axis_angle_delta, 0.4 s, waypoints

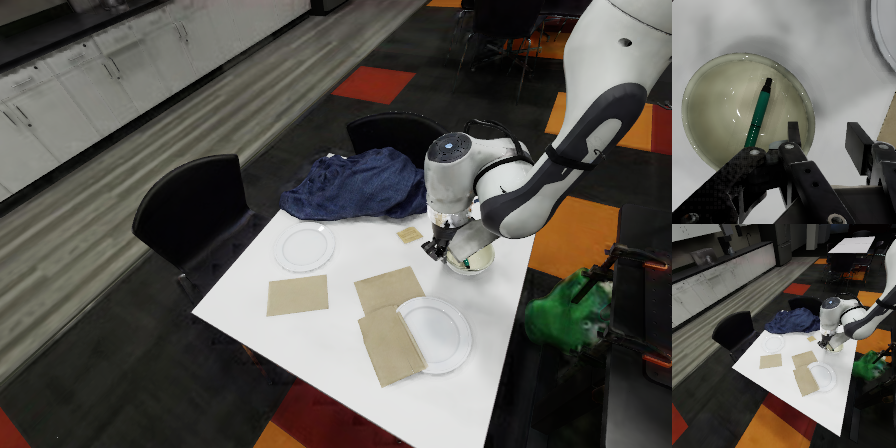R 517 -3 106, -11 -13 -99, 56 81 -17, 40. Camera 457 509 791, 40 -53 -75, -87 -48 -12

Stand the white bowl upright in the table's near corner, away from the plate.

position: 0.0 -1.6 -5.0; rotation: -0.80 -0.57 -0.17 1.2; gripper: 4.0
